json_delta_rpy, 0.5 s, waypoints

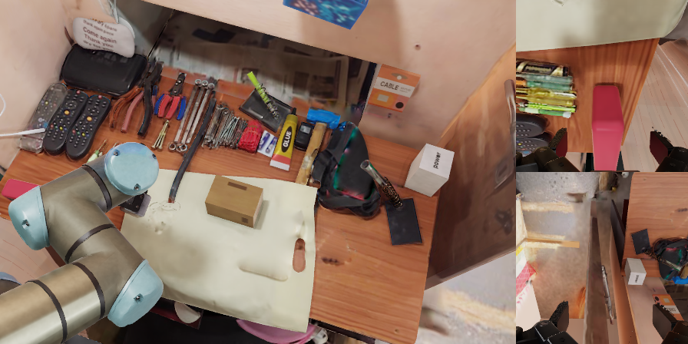R 371 -355 434, 49 2 -87, -3 100 1, 87. L 309 450 100, -5 59 -81, -100 -7 1, 87. Camera 131 18 909, 39 13 -91, 31 -95 0

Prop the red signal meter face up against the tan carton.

{"left": {"position": {"x": -2.2, "y": 24.0, "z": -31.8}, "rotation": {"roll": 0.0, "pitch": 0.0, "yaw": 0.6}, "grip": 0.82}}
